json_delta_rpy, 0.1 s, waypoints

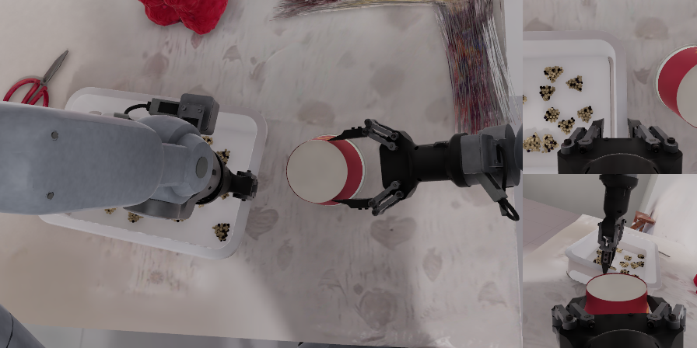R 360 86 113, 3 93 -37, 96 8 28, 87. L 341 231 78, 14 -2 -99, -16 -99 0, 35. Camera 150 0 859, 26 24 -94, 6 -97 -23

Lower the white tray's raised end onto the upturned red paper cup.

{"right": {"position": {"x": 0.2, "y": 0.3, "z": 0.0}, "rotation": {"roll": -0.1, "pitch": -0.7, "yaw": 0.2}, "grip": 0.94}, "left": {"position": {"x": 0.0, "y": 0.0, "z": -30.0}, "rotation": {"roll": -0.1, "pitch": 0.5, "yaw": -0.2}, "grip": 0.35}}
